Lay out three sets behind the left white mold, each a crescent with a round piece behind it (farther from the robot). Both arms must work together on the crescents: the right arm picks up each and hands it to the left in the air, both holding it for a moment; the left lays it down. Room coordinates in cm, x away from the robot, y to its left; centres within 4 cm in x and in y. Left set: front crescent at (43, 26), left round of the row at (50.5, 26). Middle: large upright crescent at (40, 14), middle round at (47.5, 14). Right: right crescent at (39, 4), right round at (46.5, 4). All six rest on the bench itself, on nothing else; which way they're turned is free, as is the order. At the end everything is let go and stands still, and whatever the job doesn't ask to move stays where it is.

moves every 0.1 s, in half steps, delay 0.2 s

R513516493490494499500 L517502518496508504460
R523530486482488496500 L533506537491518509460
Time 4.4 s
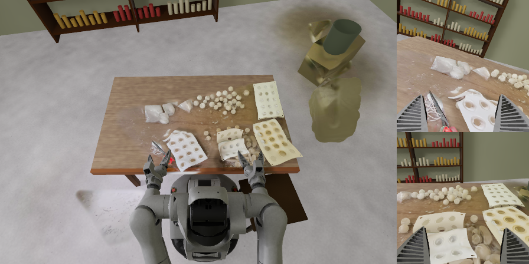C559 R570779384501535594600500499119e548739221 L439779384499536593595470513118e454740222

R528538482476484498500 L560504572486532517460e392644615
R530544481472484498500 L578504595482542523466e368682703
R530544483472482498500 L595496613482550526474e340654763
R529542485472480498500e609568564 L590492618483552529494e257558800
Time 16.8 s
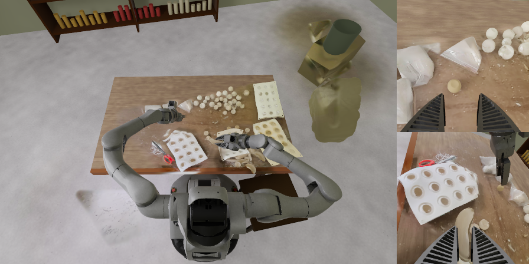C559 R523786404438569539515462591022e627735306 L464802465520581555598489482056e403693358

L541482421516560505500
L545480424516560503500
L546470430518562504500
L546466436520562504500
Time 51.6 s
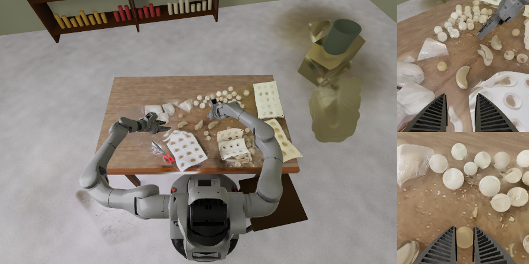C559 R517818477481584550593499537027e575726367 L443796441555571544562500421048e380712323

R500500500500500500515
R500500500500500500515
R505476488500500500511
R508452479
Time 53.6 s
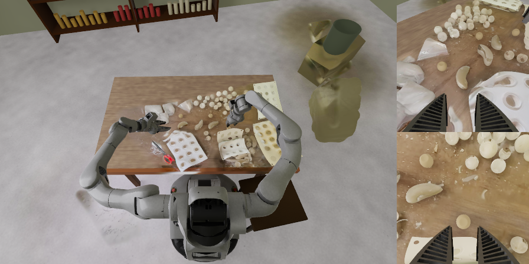C559 R551802445494597523596499527040e597713362 L443796441555571544562500421048e380712323

R496490504
R494492503
R496492504
R496492504
R496492504
R496492504
R496492504
R496494504
R496496502
R496496500
R498496500
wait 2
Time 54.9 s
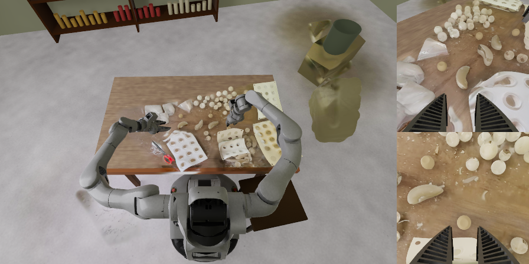C559 R550802445494597523596500527040e597712362 L443796441555571544562500421048e380712323

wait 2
R498516504
R497534508
R497558508
R495570506
R493566505
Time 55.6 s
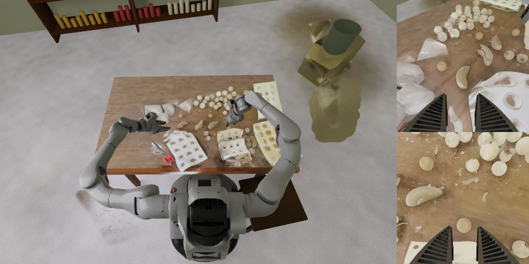C559 R550803446493597524596500527040e596713363 L443796441555571544562500421048e380712323

R496556504
R498546502
R500540502
R500526498
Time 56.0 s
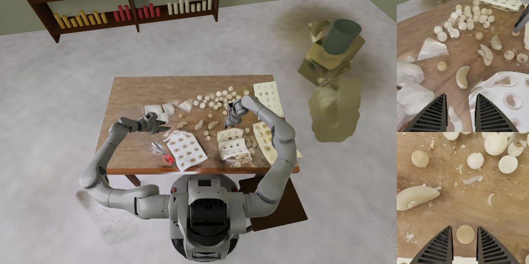C559 R549815449493597524596500527040e592718363 L443796441555571544562500421048e380712323

R502514496
R504510496
R504510496
R505510494
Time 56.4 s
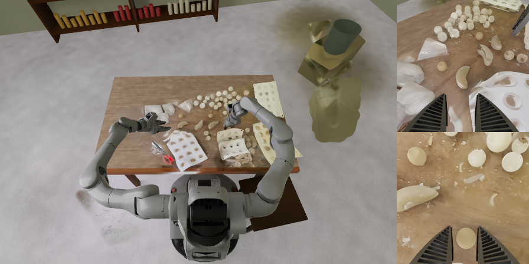C559 R548817449493597524596501527040e591720364 L443796441555571544562500421048e380712323

R505510494
R504508496
R502506498
R502506498
R502506496
R502506496
R504506496
R502506496
R502506496
R504506496
R504506498
R502506498500502498480
R502506496500502498480
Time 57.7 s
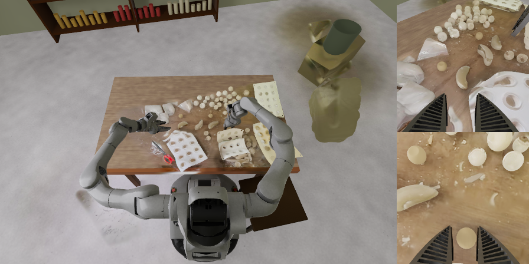C559 R548818449493597524596500527040e591720364 L443796441555571544562500421048e380712323

R501506494498500500491
R499506494498500500493
R498478498498500500493
R498452502498500500493
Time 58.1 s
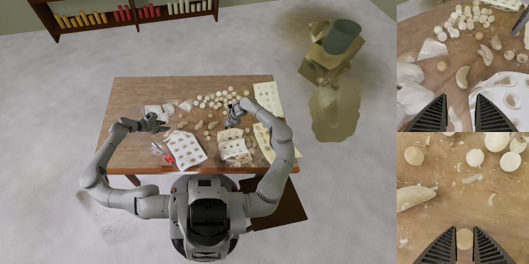C559 R549818449494597524597499526027e591720364 L443796441555571544562500421048e380712323

R470426519506496503490
R441412535512492503490
R400442543517488508504
R371472549523486510500
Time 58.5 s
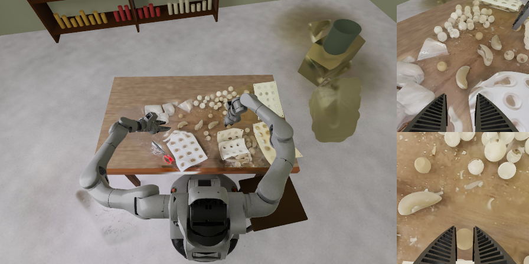C559 R547811450494597524596499526027e590717365 L443796441555571544562500421048e380712323

R361490548525486510490
R360500542523486510490
R360500542523484510504
R360500542523484510500
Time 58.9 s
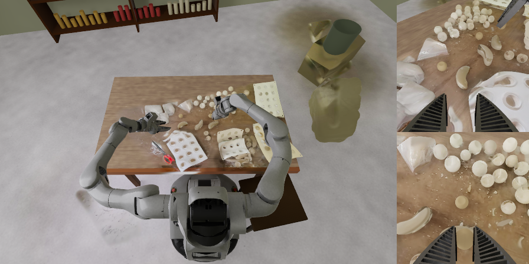C559 R522802462485591540594500535027e583717367 L443796441555571544562500421048e380712323

R382524538519488508490e434544500
R407550536514490505490e430550496
R444576517504494504504
R475580508
